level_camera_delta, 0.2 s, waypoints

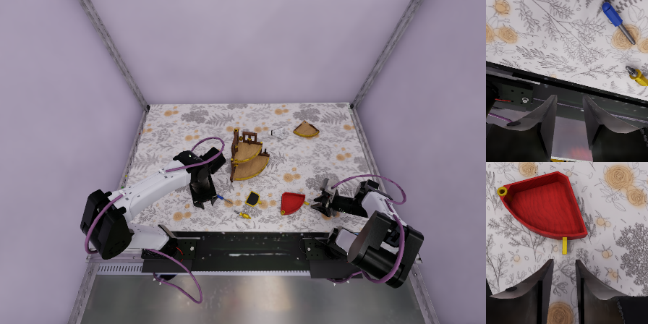R 272 809 287, -76 51 41, 47 0 88, 25. L -149 752 267, -5 100 5, 95 4 30, 29. Camera 858, -2 86 51, 100 2 0

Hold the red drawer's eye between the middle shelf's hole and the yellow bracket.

R500500500500500500501 L494507508503468503501
